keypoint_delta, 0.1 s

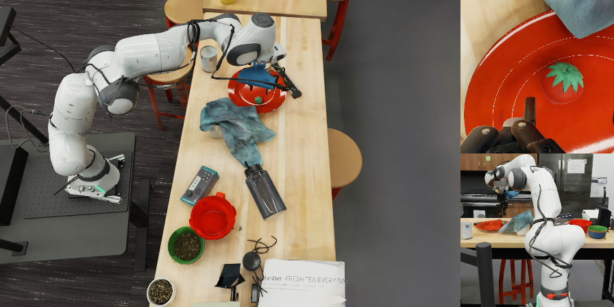R 118 948 771, 6 100 3, -94 5 33, 61. Camera 1040, 0 89 45, 100 0 0

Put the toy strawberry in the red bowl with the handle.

R504529503503501495497501505
